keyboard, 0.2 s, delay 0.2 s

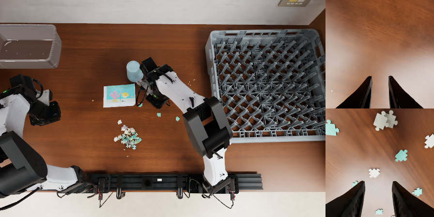R -1 843 301, -1 100 2, 66 -1 75, 37. L -423 814 214, -1 100 0, 94 1 34, 23. Camera 885, 1 95 30, 100 -1 0

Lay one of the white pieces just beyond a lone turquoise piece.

R> w1 x1
